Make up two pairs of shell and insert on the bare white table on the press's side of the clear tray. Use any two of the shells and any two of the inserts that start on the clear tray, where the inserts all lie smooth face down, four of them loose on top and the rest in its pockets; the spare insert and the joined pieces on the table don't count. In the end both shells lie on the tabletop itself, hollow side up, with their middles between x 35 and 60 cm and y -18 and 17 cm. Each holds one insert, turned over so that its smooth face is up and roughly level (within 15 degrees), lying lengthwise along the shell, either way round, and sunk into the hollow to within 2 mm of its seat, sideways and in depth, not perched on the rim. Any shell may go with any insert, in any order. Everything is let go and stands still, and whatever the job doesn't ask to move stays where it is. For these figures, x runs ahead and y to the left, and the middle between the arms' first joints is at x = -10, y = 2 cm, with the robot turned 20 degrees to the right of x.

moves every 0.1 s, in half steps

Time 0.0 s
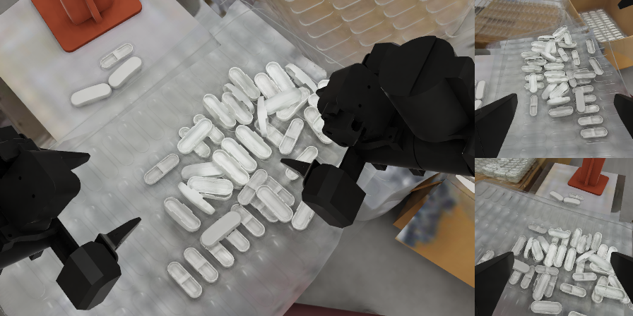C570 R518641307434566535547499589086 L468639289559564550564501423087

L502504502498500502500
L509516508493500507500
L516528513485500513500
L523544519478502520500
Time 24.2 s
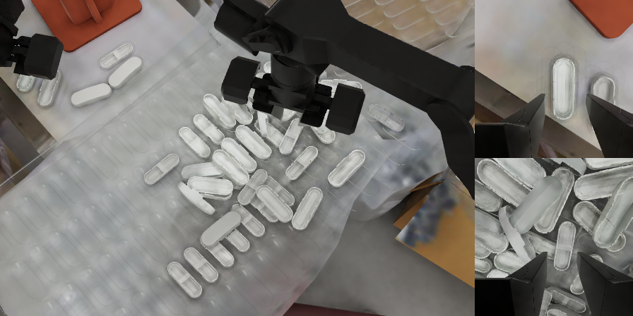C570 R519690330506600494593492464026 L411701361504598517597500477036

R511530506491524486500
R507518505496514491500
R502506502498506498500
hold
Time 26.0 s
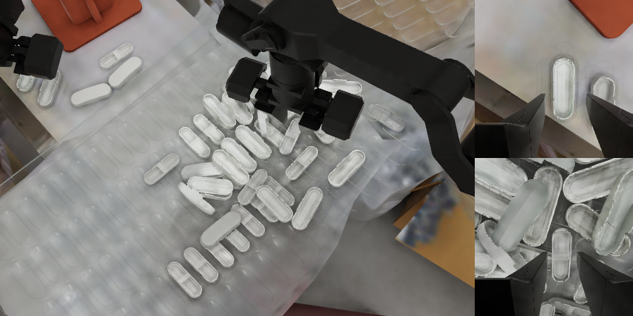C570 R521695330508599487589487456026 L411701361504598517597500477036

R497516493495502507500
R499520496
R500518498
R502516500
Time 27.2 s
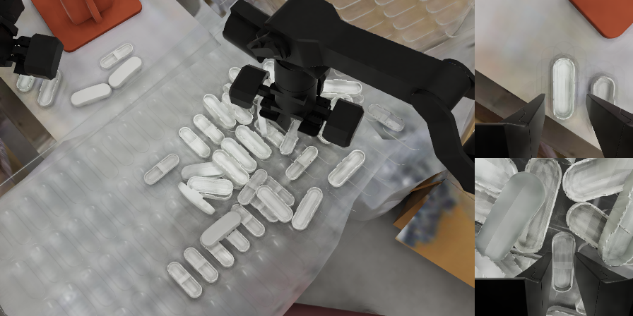C570 R521699329506599486589488455017 L411701361504598517597500477036

R500504500500500500495
R500502500498500500495
R500502500500500500495
R500488500500500500507 L515486485509494494495
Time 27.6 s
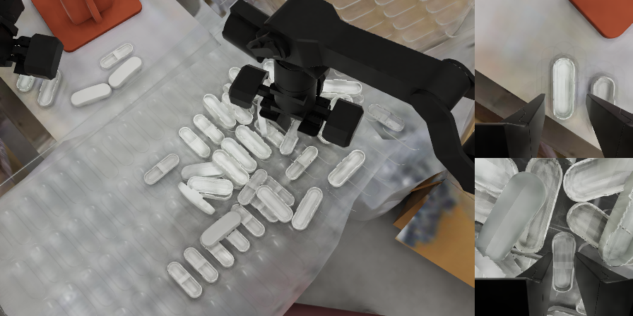C570 R521699329506599486589489455016 L411700360504598518597500478035

R502476498 L529474469516488489495
R495460493505500507500 L543460456524484482495
R486450487509500516500 L549454449527484479500
R478450479515498525500 L550454443525484474500
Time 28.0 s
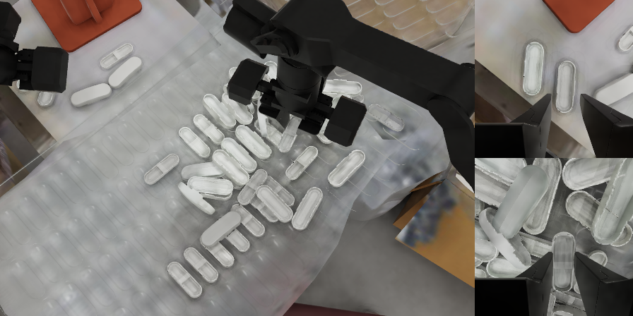C570 R519692327499599490589496455016 L419692351513593534599491487026

R472450474518498532500 L550454443524484472500
R471450470519498536500 L552452441520484469500
R471448472519498536500 L552450441519486467500
R471448470517498536500 L552454441517490465500
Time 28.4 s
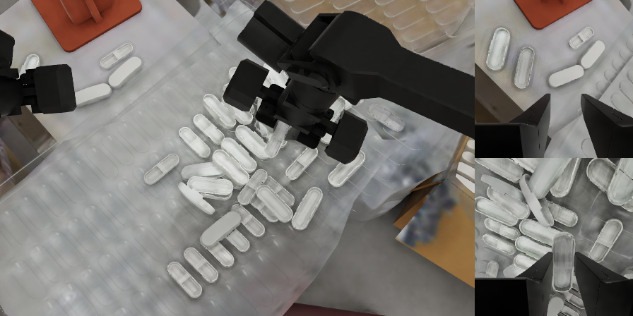C570 R514684322478598501588520458016 L428683341525584548596474494027

R471448472517496538500 L550454443517490465500
R471448472517494538500 L550452443514492462500
R471448470515494538500 L552450443512494462500
R471448470513494537500 L552450443510496461500
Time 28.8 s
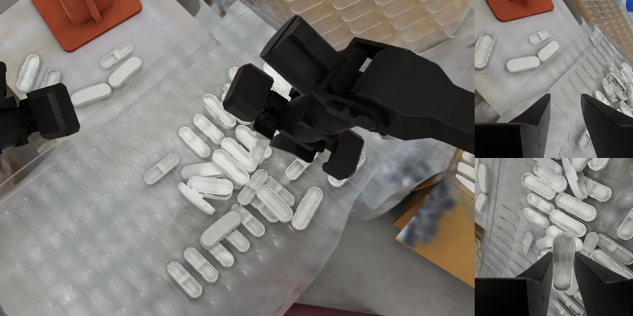C570 R508673316451586512580550465016 L439672329544568559586448496027

R471448472513494537500 L552452441508498461500
R471448470513494537500 L550450441504500460500
R471446470513492539500 L550450443504500460500
R471446470513490539500 L550450441502502460500
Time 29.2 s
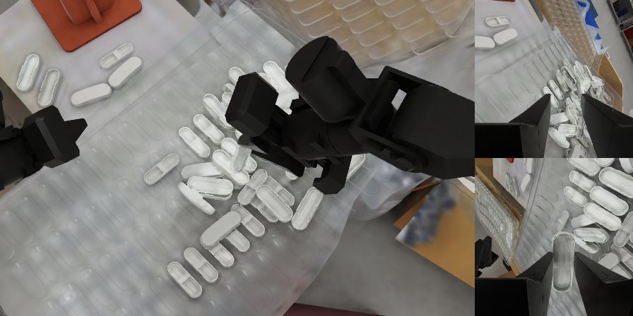C570 R501663310430569516565572474016 L450662317560551562568427494027

R473446470513490539500 L550450441500504459500
R473446472511492537500 L550450441498506459500
R474448468511490537500 L550450441498508461500
R473446470511490539500 L550450441495510462500
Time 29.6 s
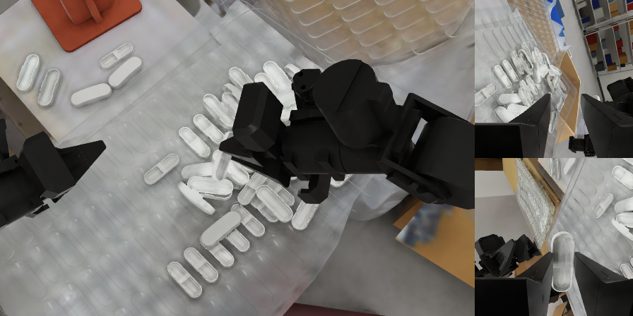C570 R496654306415551516548586483016 L458653307572535560548413493027

R475444471511488539500 L550450443493510462500
R476444469509488538500 L548450442493512462500
R474446468511486537500 L549450440491514462500
R474446468509486536500 L548448442491516464500
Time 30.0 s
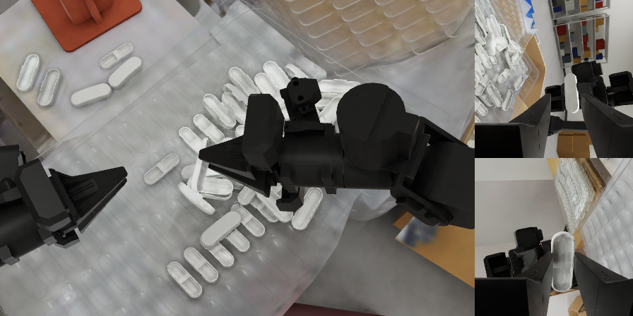C570 R490643299403522510522597494016 L470641294585514550520402494027

R476446469509486536500 L550448443489516463500
R480456476508488532500 L542456451492514470500
R484462478507490526500 L532468460492512478500
R490480488504494513500 L516484481496506489500
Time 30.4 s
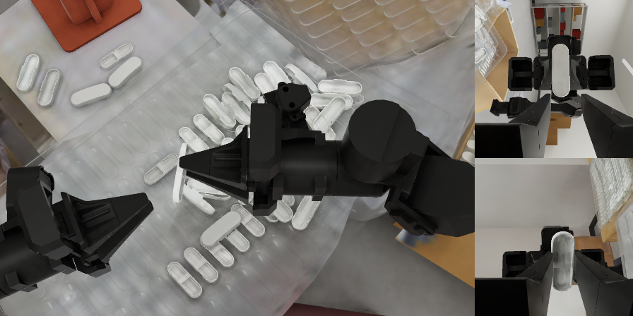C570 R486635294400502503502600500016 L477633285591500542501400498027

R497492495 L505496493
hold
hold
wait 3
R496496497
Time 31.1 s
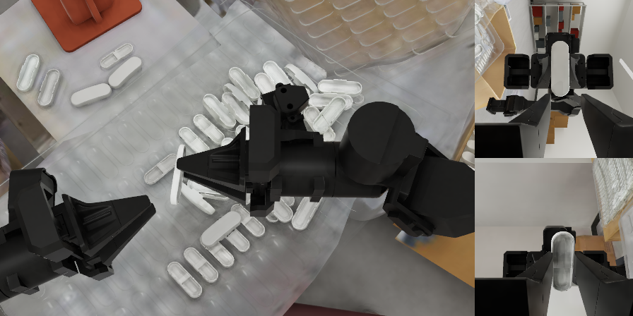C570 R485635294400501503502600500016 L478633285591500542500400499027

R491494492
R486492489
R482494486
R482494488
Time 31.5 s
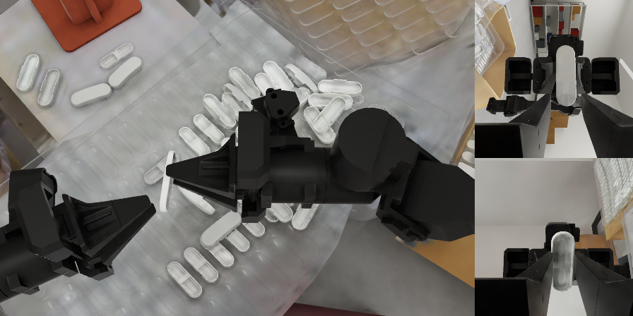C570 R483633292400501502501600500017 L478633285591500542500400499027

R482496490
R489498496
R491500494
R489500496
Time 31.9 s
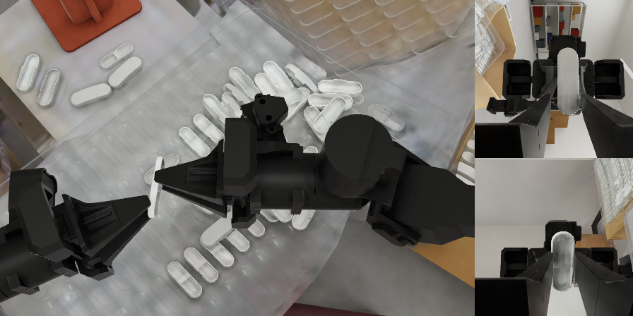C570 R480633290400502502502600500017 L478633285591500542500400499027

R493498496
hold
L500500500500500500495
L500500500500500500495
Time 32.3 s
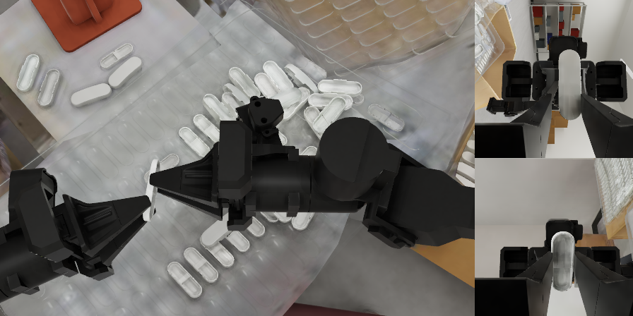C570 R479633290400502502502600500017 L478633285591500542500400499025

L500500500500500500494
L500500500500500500494
L500500500500500500494
L500502500500500500494
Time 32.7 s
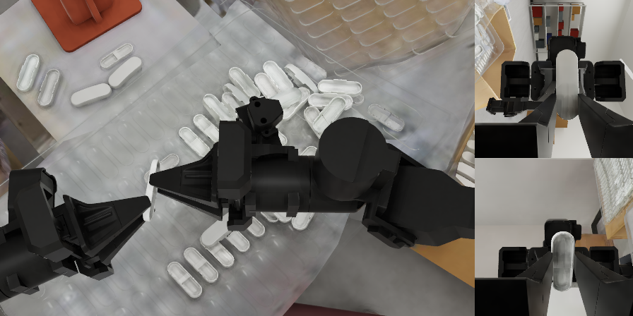C570 R479633290400502502502600500017 L478633285591499542500400499017

L500500500500500500495
L500500500500500500495
R500502500500500500517 L500500500500500500507
R500500500500500500517
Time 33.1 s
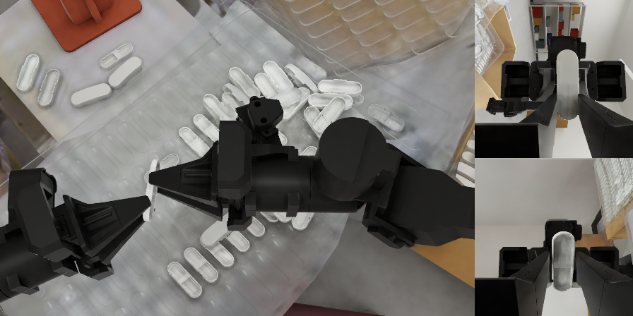C570 R479633290400502502502600500030 L478633285591500542500400499016

R500500500500500500510
hold
hold
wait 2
R529482500 L477480502
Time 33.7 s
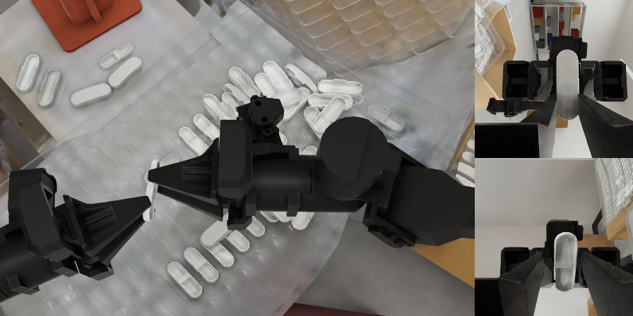C570 R480633290400502503502600500033 L477633285591500542500400499016

R555464499 L453462503
R543472500 L465468501
R515490499 L488490500
hold
